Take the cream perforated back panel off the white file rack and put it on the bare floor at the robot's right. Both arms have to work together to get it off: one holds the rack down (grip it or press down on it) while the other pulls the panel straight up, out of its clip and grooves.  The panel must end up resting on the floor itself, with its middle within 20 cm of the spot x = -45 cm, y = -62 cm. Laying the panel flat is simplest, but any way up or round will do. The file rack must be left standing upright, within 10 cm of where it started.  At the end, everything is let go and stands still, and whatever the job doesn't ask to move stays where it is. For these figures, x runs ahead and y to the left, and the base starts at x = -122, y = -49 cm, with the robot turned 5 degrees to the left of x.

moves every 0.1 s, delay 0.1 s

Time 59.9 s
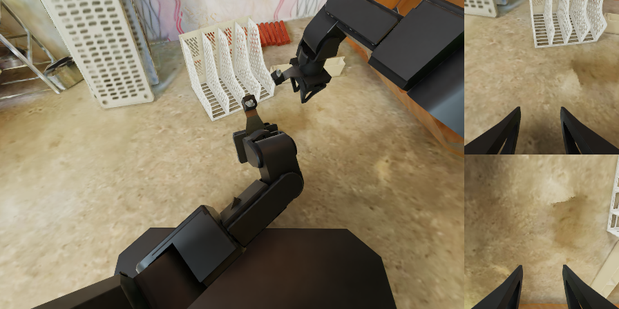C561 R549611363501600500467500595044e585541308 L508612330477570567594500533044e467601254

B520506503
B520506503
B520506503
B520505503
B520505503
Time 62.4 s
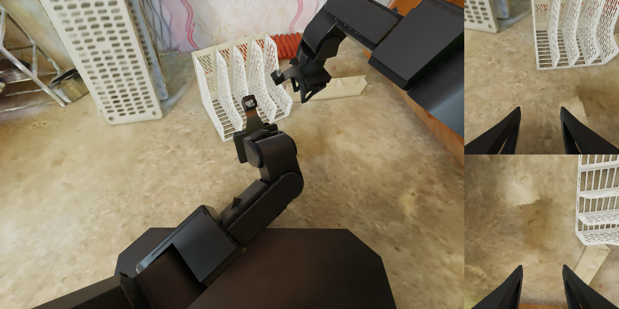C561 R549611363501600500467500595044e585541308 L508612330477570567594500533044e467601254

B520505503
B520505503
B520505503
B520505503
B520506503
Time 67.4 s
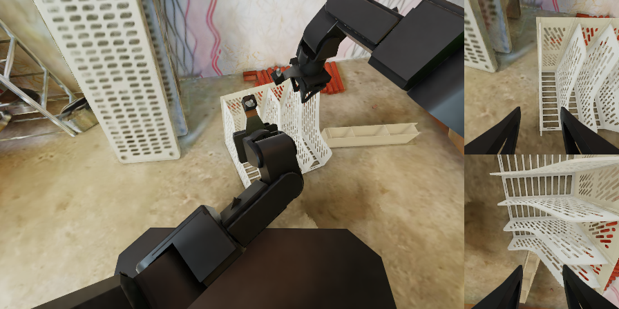C561 R549611363501600500467500595044e585541308 L508612330477570567594500533044e467601254

B520506503
B520505503
B520505503
B520505503
B520505503
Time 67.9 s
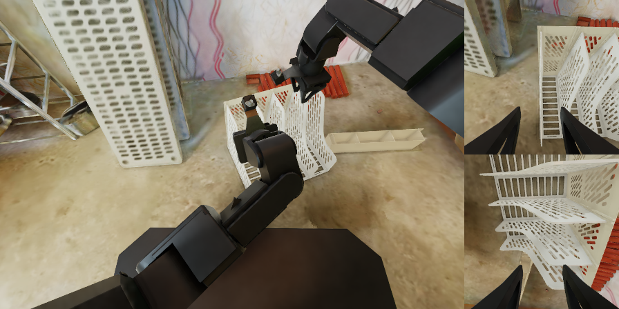C561 R549611363501600500467500595044e585541308 L508612330477570567594500533044e467601255

B520505503
B521505503
B521505502
B521506502
B520506503
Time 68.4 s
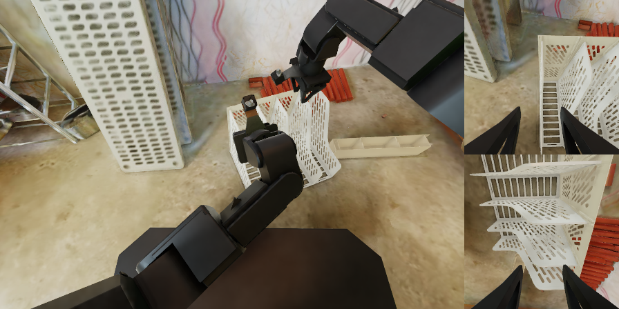C561 R549611363501600500467500595044e585541308 L508612330477570567594500533044e467601254

B520506503
B520505503
B520505503
B520505503
B520505503
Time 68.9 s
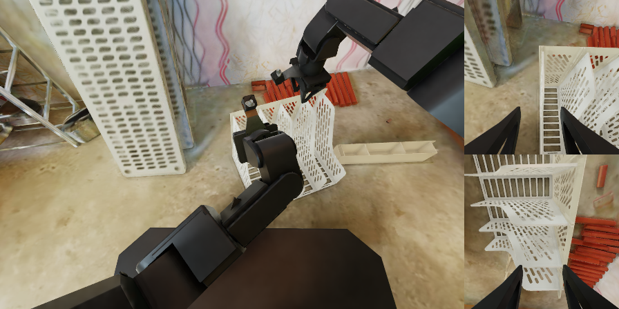C561 R549611363501600500467500595044e585541308 L508612330477570567594500533044e467601254

B520505503
B520505503
B516504502
B511503501
B506502500
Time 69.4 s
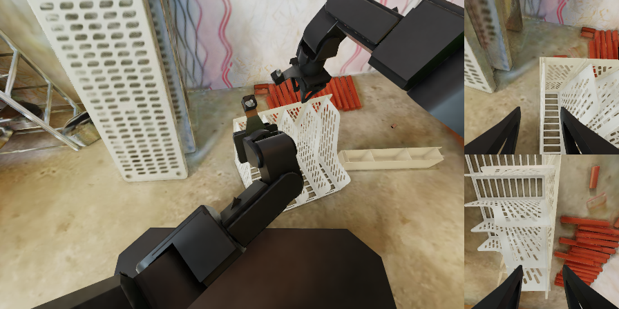C561 R549611363501600500467500595044e585541308 L508612330477570567594500533044e467601254

hold
hold
hold
R497514504 L497515503
R494528507 L493529507499500499500
R495527504 L489529505498500503500
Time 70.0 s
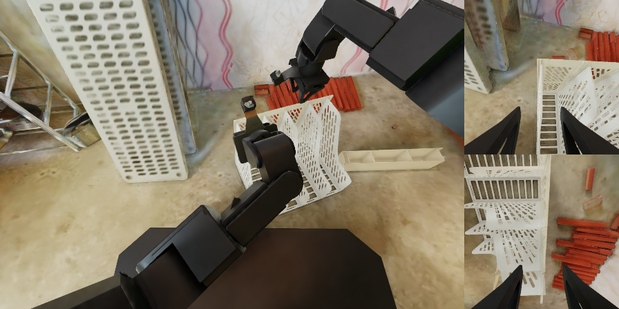C561 R547616365498600501467499595044e583540309 L508617331479571567594496533044e466601255

R499524502499499497500e477494507 L489527504499500504500
R504523503e481495506 L496525504e493499505
R510521502500500496500 L495525502e494499504
R507514501499501497500 L495515504500501503500
R504512499 L496511504
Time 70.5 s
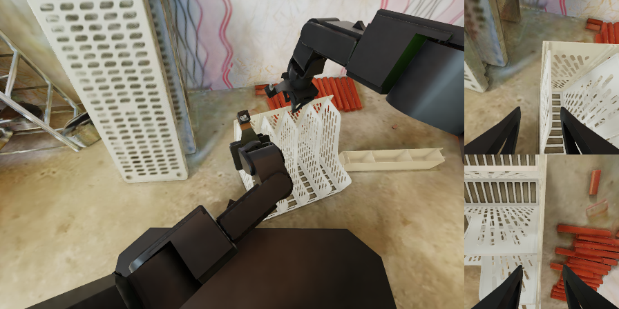C561 R546626365499600500466500594044e574539312 L506628332478571567594498533044e464602255

R503513500 L497512504
R503514498 L496514502
R504514497 L496513501
R503513498 L498512500e497499504
R503514496 L499512499e498499504
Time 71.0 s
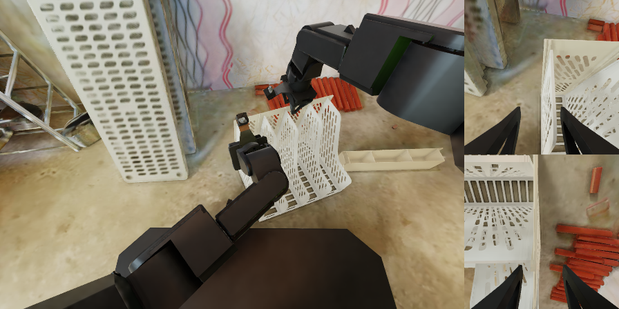C561 R546629367499600501466499594044e570539312 L505632333478571566594498534044e463602255

R503515495 L500509501
R504515494 L498508503
R504514493 L498506502
R503512493 L498504501
R502510493 L498503501
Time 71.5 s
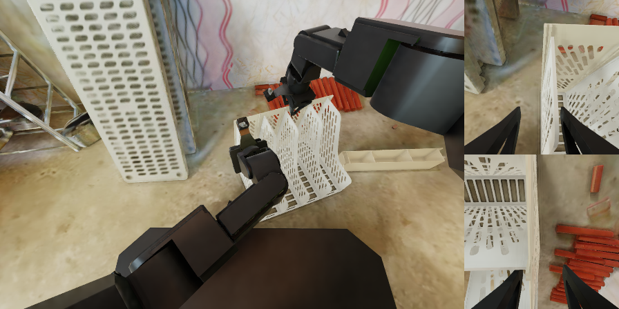C561 R546631367499600501467499594044e568540312 L505634333478571567594499533044e463602255

R502510493 L498503501
R501510493 L498503501
R501510493 L498503501
R502508495 L498502501
R501503498
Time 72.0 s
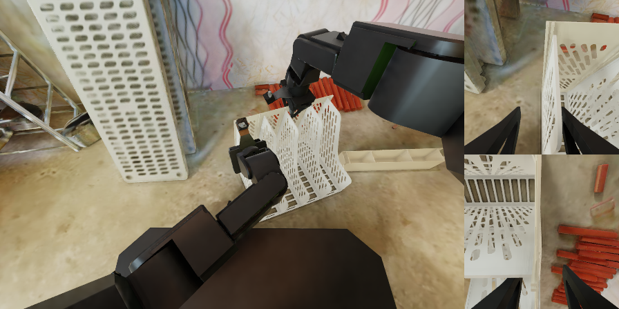C561 R546633366500600500467500594044e567541312 L505635333477571567594499533044e463602255

hold
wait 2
R501500499 L503499502
R501500498 L506499503
R499500498500500501460 L505499502500500500460
R498500498500500502460 L506498501500501499460
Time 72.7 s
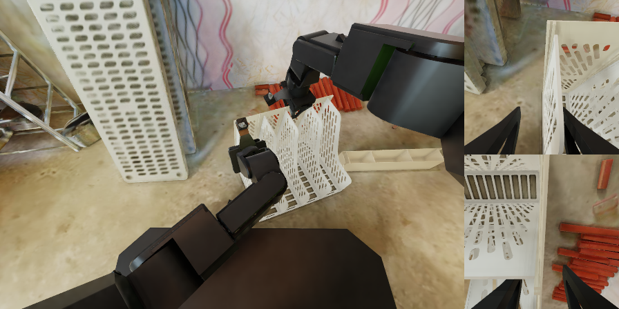C561 R548633366503600501467500594037e567541312 L505636334476571566594500533037e464601255

R497500497500500502471 L504498500500501499471
R497500498500500502492 L502498500500500500491
R498500498 L502498500
R498500499 L501498500
R498500499
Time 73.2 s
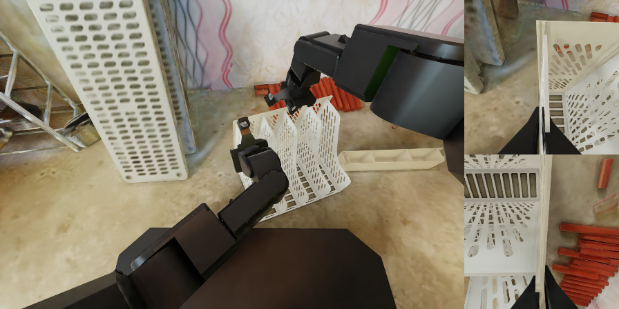C561 R548633366502600501467500594003e569541312 L506636334477571566595500533003e464601255

R498499499 L498503497
R498498499 L496508494
R499493500 L496509494
R499488501 L496508493
R500480502 L496508493e494500501
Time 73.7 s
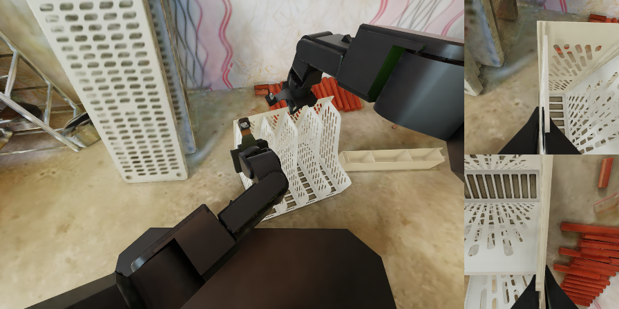C561 R548633365502600501468500595003e571541311 L506636334477570568595500532003e464601255

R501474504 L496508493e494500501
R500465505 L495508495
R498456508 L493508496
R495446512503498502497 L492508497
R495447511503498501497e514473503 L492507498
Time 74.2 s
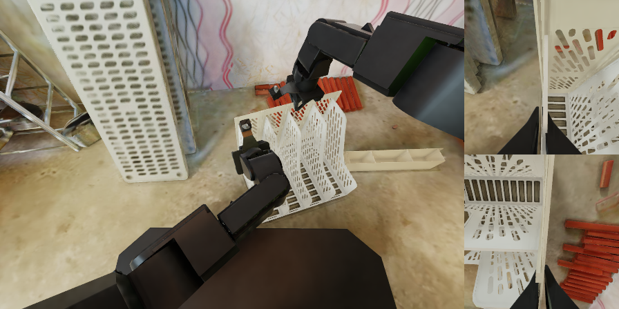C561 R549623363501600497468503595004e579539310 L507636333479570568595498532003e464601256

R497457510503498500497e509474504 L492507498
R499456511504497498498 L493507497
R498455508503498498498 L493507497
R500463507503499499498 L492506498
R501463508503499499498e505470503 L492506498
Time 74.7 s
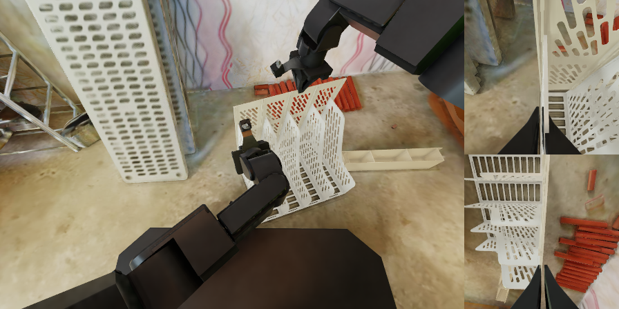C561 R548604364500600498467502594000e584530311 L507636333479570568595498531003e464601256

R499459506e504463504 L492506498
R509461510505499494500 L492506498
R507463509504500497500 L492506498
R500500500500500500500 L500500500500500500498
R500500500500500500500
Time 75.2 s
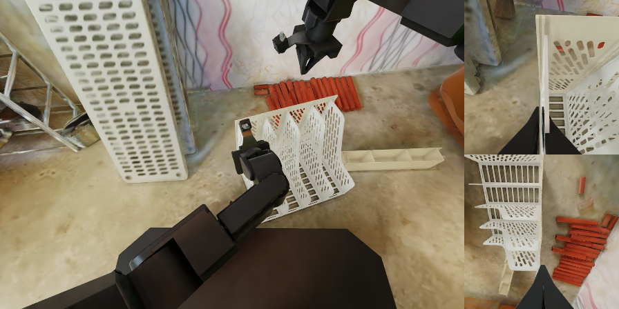C561 R547591365498600499467500594000e586521311 L507636333479570568595498531003e464601256

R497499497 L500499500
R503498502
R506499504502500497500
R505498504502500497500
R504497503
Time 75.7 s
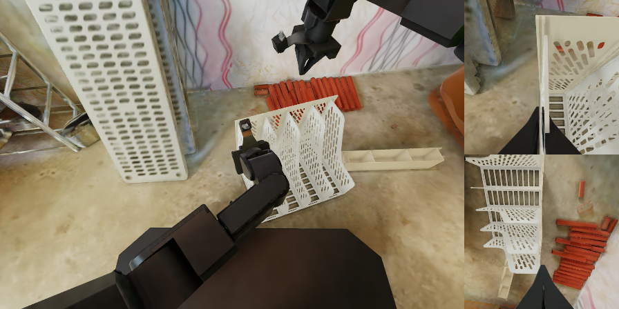C561 R545591363495600497467501594000e587521311 L507636333479570568595498531003e464601256

R504497503
R504499502
R503499502
R502499502
R504513502501500498540 L502500499
R507528502502501497540 L504501499
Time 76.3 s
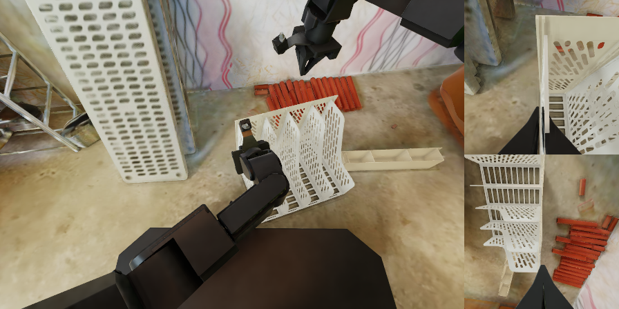C561 R548592365501600500466501594009e586522311 L507636333479570568595498531003e464601256

R497525498499501502536 L504501499
R498532494497500501516e493512501 L505501499
R498529499500501500500e490506502 L506501498
R504528499500501496500 L507502498
R502519498 L507502498
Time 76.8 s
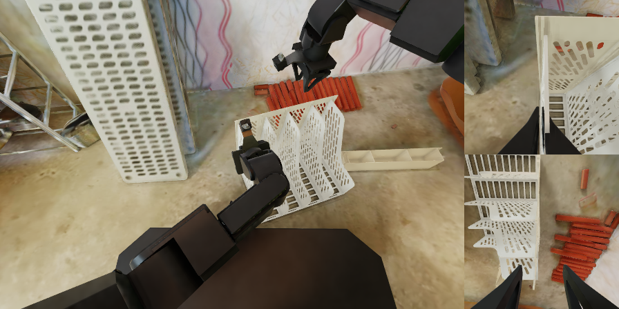C561 R549603365500600501467499594045e586526311 L507636333479570568595498531003e464601256

R499520496 L508502498
R500522497499500499500 L508502498e504498505
R501521497 L508502497e503498505
R500519496e491501503 L507501498
R500516497e490499503 L505501498
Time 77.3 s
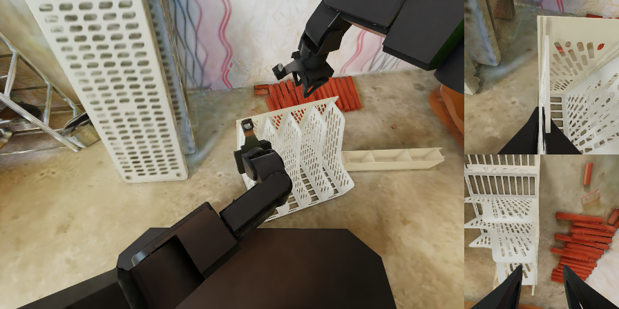C561 R549609365501600502467498594045e584528311 L508636333478570568595498532003e464601257

R502512498499501498500 L505501497
R500507502 L506502497
R499509500 L506501498
R499508500 L506501498
R499507500 L506501498
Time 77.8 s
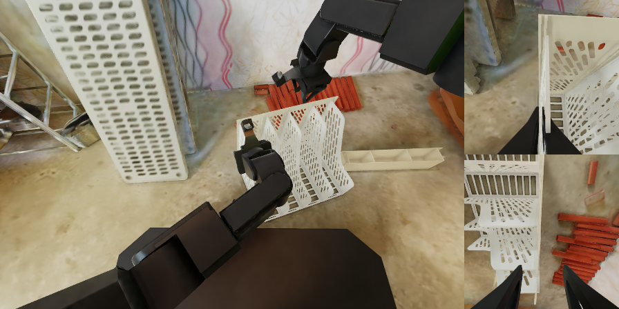C561 R550613365502600502467499594045e582528312 L508636333478570568595499532003e464601257

R499506499e493500502 L506501498
R499506499 L506501498
R499503499 L506501498
R497501501 L506501498
R497501501 L506501498
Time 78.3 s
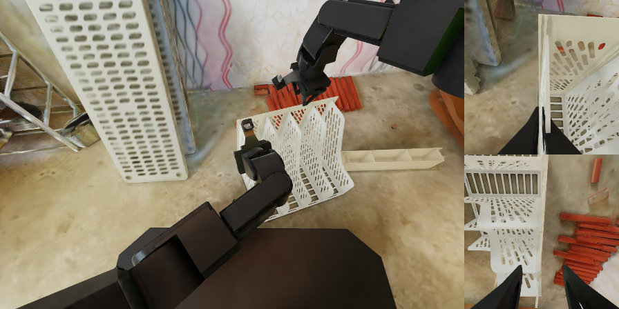C561 R551615364503600501467500594045e582528312 L508636333478570568595499532003e464601257

L506501498
L506501498
L506501498
L506501498
R499512499 L507501497
R498523498 L507502497
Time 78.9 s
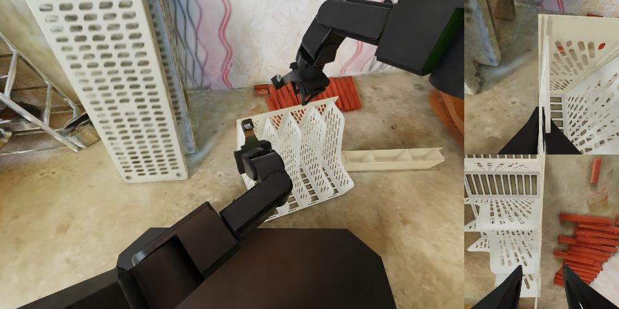C561 R550616365502600502468499595045e580529312 L508636333478570568595499532003e464601257

R501529496 L508502497
R502531492497500499500 L508503496
R503526494 L508504496498501499498
R504515498 L507504496
R504513497 L507503496
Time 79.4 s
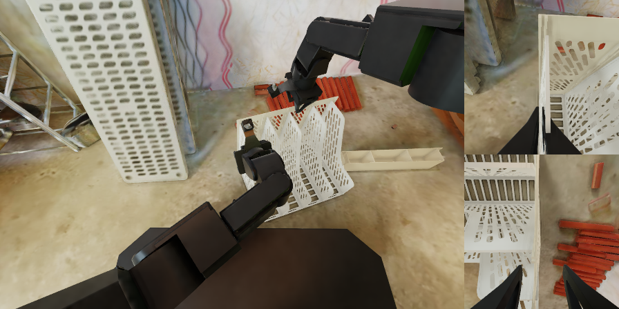C561 R548625365500600501468499595045e575533313 L508636333478569568595499532003e464601257

R504514496 L508503496
R503516495 L508503496
R502515495 L508503496
R502514495 L508503496
R503514496 L508503496
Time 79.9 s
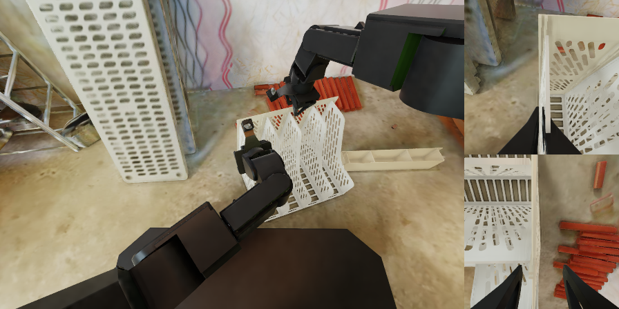C561 R548629365500600501468499595045e572535313 L508636333478569568595499532003e464601257

R504514495 L507503496
R504511495 L507503496
R503507495 L508503496
R503505497 L508503496
R503505497 L508503496
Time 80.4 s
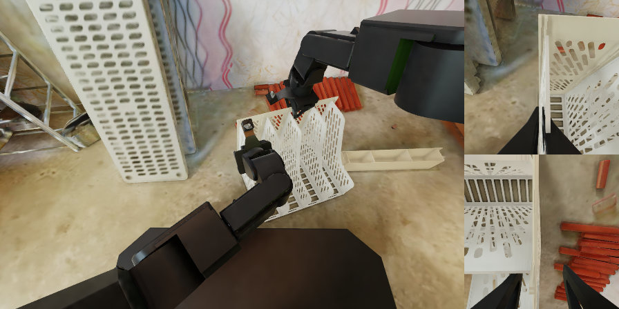C561 R548631365500600501468499595045e571536313 L508636333478569568595499532003e464601257

R503505497 L508503496
R503505497 L508503496
R502505497 L508503496
R501504497 L508503496
R500502499 L508503496
L507503496
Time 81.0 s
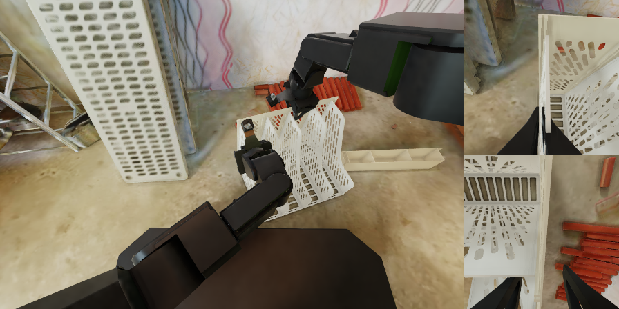C561 R549632364502600501468500595045e571537313 L508636333478569568595499532003e464601257

L507503496
L508503496
L508503496
L508503496
R500500500500500501460 L508503496
R500500500500500501460 L508503496
R501500500500500500470 L507503496
R502500500500500500491 L508503496
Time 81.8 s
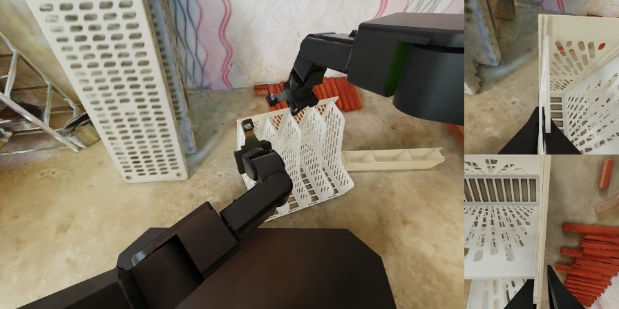C561 R548632364501600500468500595006e571537313 L508636333478569568595499532003e464601257

L508503496
L508503496
L507503496
R501497500 L507503496
R501494500 L508503496
R502491500 L508503496
R502488501 L508503496
R502488500 L507503496
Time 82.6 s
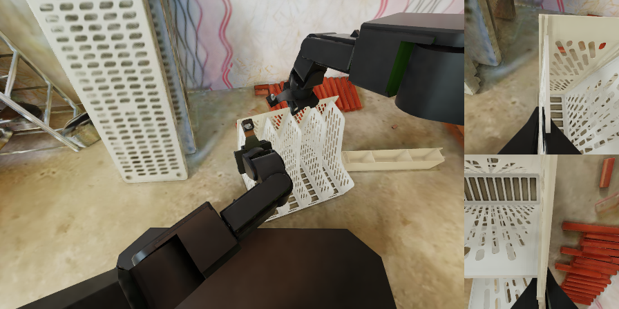C561 R549632364502600501468500595003e572537313 L508636333478569569595499532003e465601257

R501487499 L507503496
R500485500 L506503496
R499483501 L506503496
R498481502500500501498 L505503497
R498479503 L505504496
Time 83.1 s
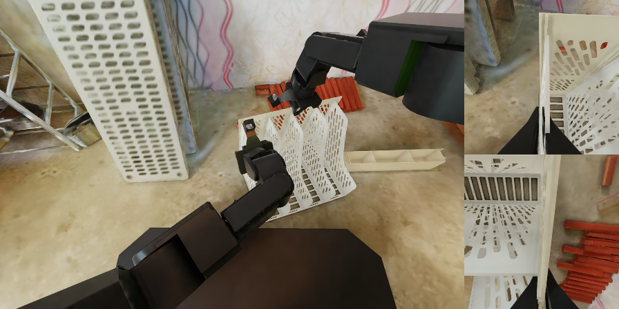C561 R550630362503600500469501595003e575536312 L509636333479569569595499531003e465601258

R497479504 L505504496
R500500500500500500498 L504503496
R500500500 L504503496
L505503497
R500497500 L505503497
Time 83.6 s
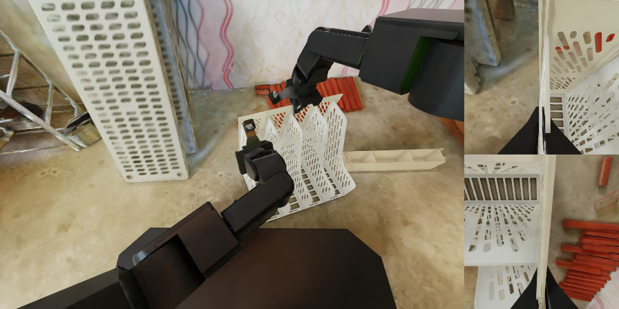C561 R550628363502600501469500595003e577535312 L509636333479569569595499531003e465601258

R500497499 L505503497
R497494501 L505503497
R494491502500500501498 L505503497
R492489504 L505503497
R493487502 L505503497
R494485502 L505503497
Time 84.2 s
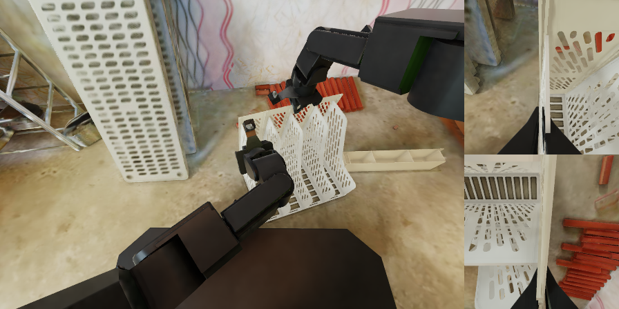C561 R550628363504600501470500595003e576535312 L509636333479569569595499531003e465601258

R494482503 L505503497
R494480503 L505503497
R494478504500499503498 L505503497
R495478504500500503498 L503503497
R495477504 L503503497
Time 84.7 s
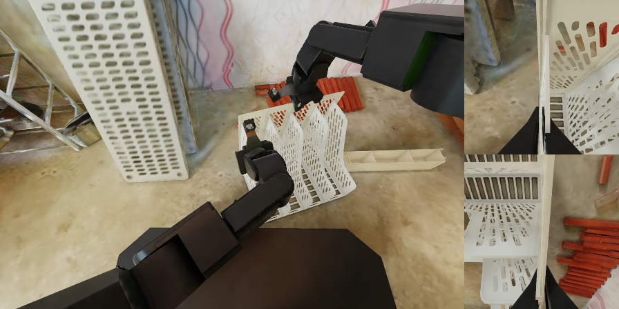C561 R550625362504600500470501595003e578534312 L509636333479569569595499531003e465600258

R494477504501499503498 L504503497
R494477504501499503498 L504503497
R494477504501499503498 L503503497
R494476504501499503498 L503503497
R494478504 L504503497
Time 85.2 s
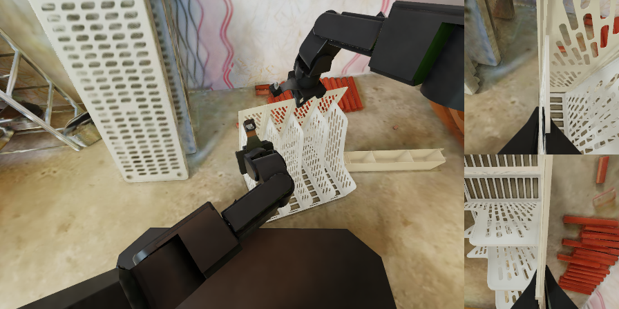C561 R550620362504600500471501596003e580532312 L510636333479570569595499531003e465600258

R494479505e502483502 L504503497
R493478505e501482502 L503503497
R494476505 L503503497
R494477504 L503503497
R494478504 L504503497
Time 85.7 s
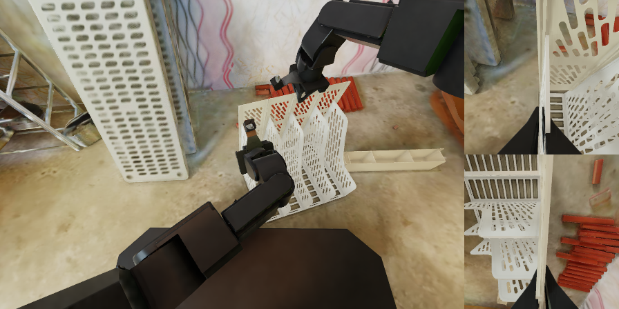C561 R550615363503600500471501596003e582528312 L510636333479570569595499531003e465600258

R495477504 L504503497
R495477504 L503503497
R495477504 L503503497
R494477504 L503503497
R495476505e502481501 L503503497
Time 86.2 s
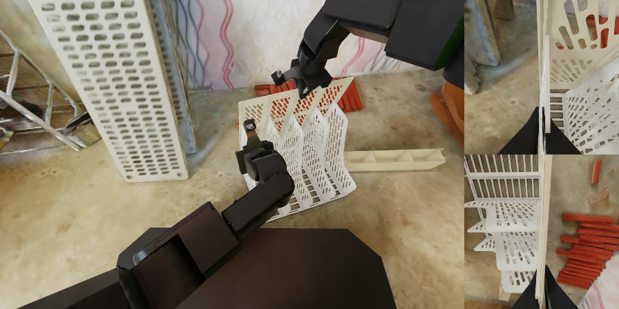C561 R550611362504600499471502596003e583525312 L510636333479570569595499531003e465600258

R495476505e501480501 L503503497
R495476505 L504503497
R495477504 L504503497
R495477504 L503503497
R496476504 L503503497
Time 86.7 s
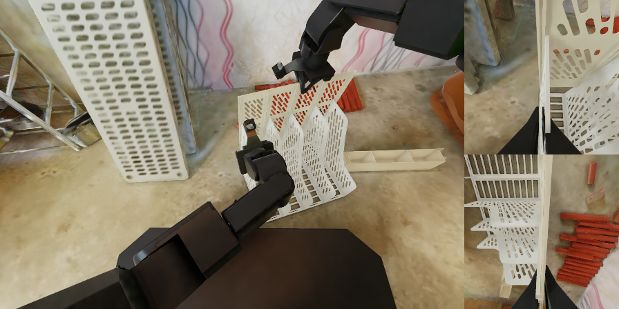C561 R550606363503600499471501596003e584521312 L510636333479570569595499531003e465600258

R496476504 L503503497
R496476504 L504503497
R496477504 L504503497
R496478504e499480500 L503503497
R496477504e499478500 L503503497
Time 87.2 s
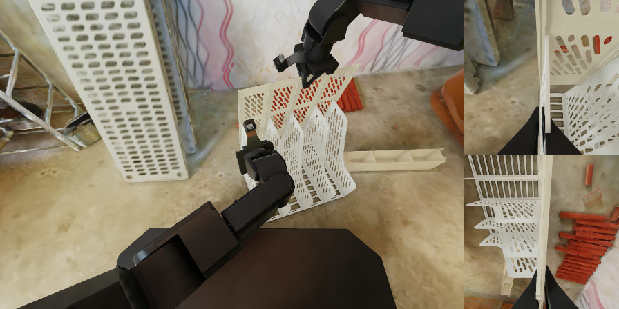C561 R549601363502600499471501596003e585518312 L510636333479570569595499531003e465600258

R497475504 L503503497
R496477504 L503503497
R497478503 L503503497
R497477503 L504503497
R497476503 L503503497
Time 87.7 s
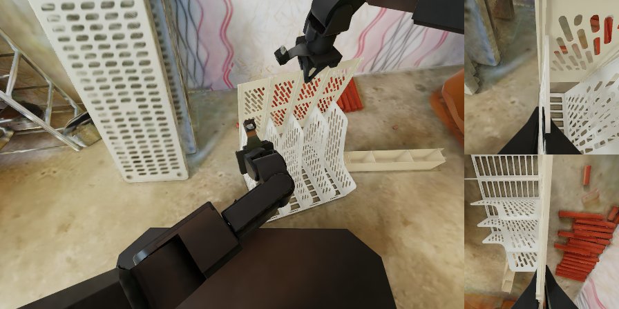C561 R549596363502600499471501596003e584513312 L510636333479570569595499531003e465600258

R497477503 L503503497
R497478503 L503503497
R497478503e498480499 L503503497
R497478503e498479499 L503503497
R497476503 L503503497
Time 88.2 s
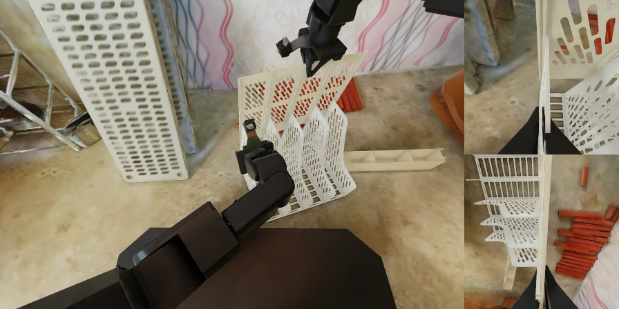C561 R550591363502600499471501596003e585508312 L510636333479570569595499531003e465600258

R496477503 L503503497
R496477503 L503503497
R496477503 L503503497
R496477503 L503503497
R497477502 L503503497
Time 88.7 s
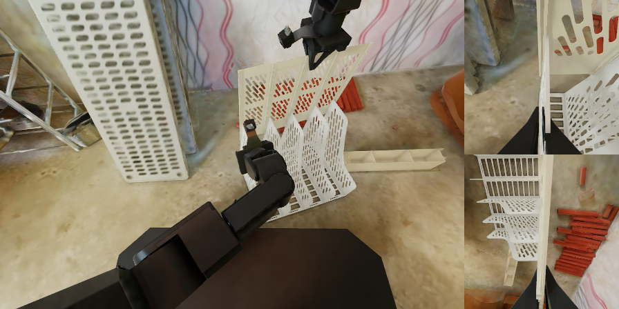C561 R549586363502600499471501596003e584504312 L510636333479570569595499531003e465600258

R497478502 L503503497
R497478502e498481497 L503503496
R497478502e497480497 L503503496
R497477502 L503503497
R495477502 L503503497
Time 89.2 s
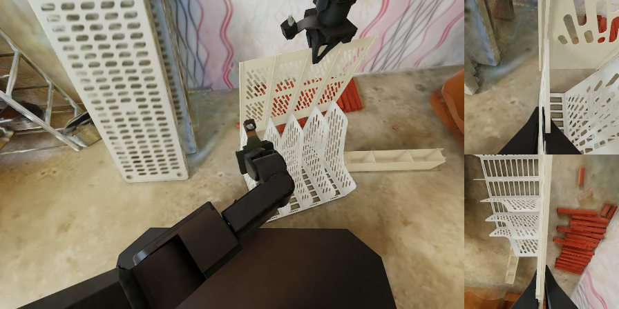C561 R550582363502600499471501596003e584500311 L510636333479570569595499531003e465600258

R495477502 L503503497
R495476503 L503503497
R494476503 L503503496
R495477502 L503503497
R495479502 L503503497
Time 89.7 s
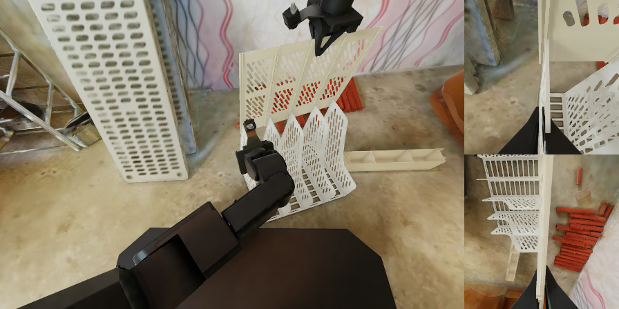C561 R550576363502600499471501596003e584496310 L510636333479570569595499531003e465600258

R495478502 L503503497
R495477502 L503503497
R495475502 L503503497
R495476502 L503503497
R495476502 L503503497
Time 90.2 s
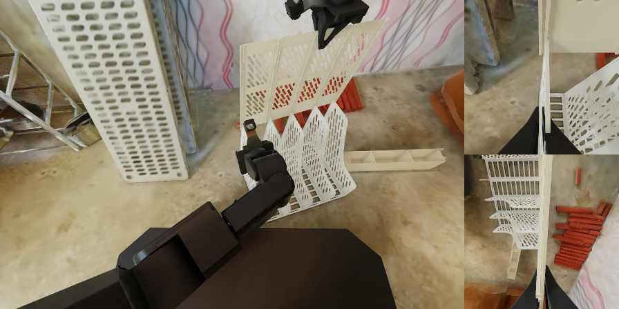C561 R550572363502600499471501596003e583493310 L510636333479570569595499531003e465600258

R494477502 L503503497
R494477502 L503503497
R494477502 L503503496
R494478502 L503503497
R494483502 L503503497
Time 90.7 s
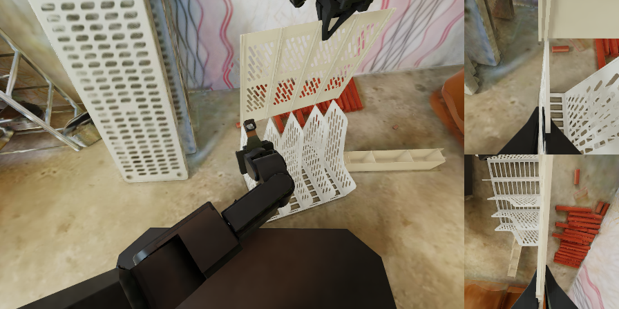C561 R550567363502600499471501596003e583490309 L510636333479570569595499531003e465600258

R494487502 L503503497
R494488502 L503503496
R494488502 L503503497
R494488502 L503503497
R496490502 L503503497
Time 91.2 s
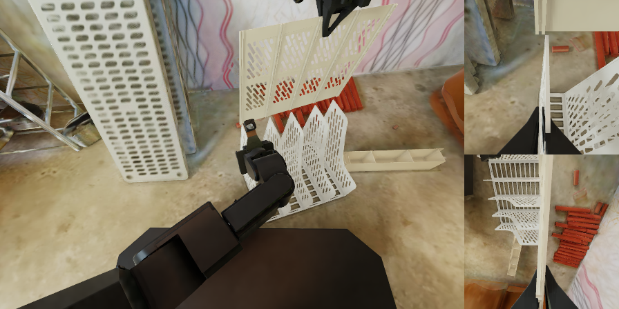C561 R549564363502600500470500595003e582488309 L510636333479570569595499531003e465600258

R498495501 L503503496
R499498500 L503503496
L503503497
L503503497
L503503497
L503503497
R505486501 L503503497499500499540
R511472501502500500498 L503503497499500499540
R512473506504502500498 L503500498500500499533
